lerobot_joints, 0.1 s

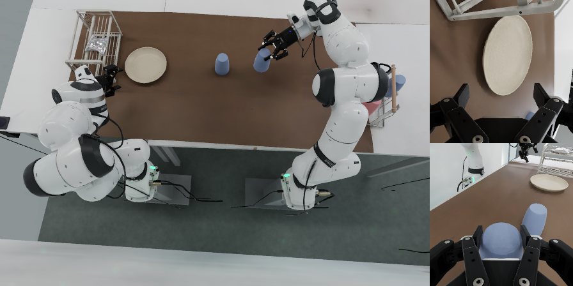R joints 8 24 -9 -97 57 81 -132, 537 -177 184, -42 80 -43, 88 47 2, 59. L joints 9 -35 11 -167 -71 147 19, 408 500 125, 67 -35 -65, 58 -29 76, 87. Camera -222 12 1168, 30 1 -95, 5 -100 0
{"right_j1.pos": 7.6, "right_j2.pos": 24.3, "right_j3.pos": -9.0, "right_j4.pos": -96.7, "right_j5.pos": 57.3, "right_j6.pos": 80.9, "right_j7.pos": -132.1, "right_grip.pos": 67, "left_j1.pos": 9.2, "left_j2.pos": -35.3, "left_j3.pos": 10.5, "left_j4.pos": -167.3, "left_j5.pos": -71.2, "left_j6.pos": 147.4, "left_j7.pos": 19.1, "left_grip.pos": 99}

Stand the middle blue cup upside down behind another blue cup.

{"right_j1.pos": 7.9, "right_j2.pos": 33.7, "right_j3.pos": -6.4, "right_j4.pos": -85.5, "right_j5.pos": 58.9, "right_j6.pos": 77.3, "right_j7.pos": -130.7, "right_grip.pos": 22, "left_j1.pos": 9.2, "left_j2.pos": -35.3, "left_j3.pos": 10.5, "left_j4.pos": -167.3, "left_j5.pos": -71.2, "left_j6.pos": 147.4, "left_j7.pos": 19.1, "left_grip.pos": 100}
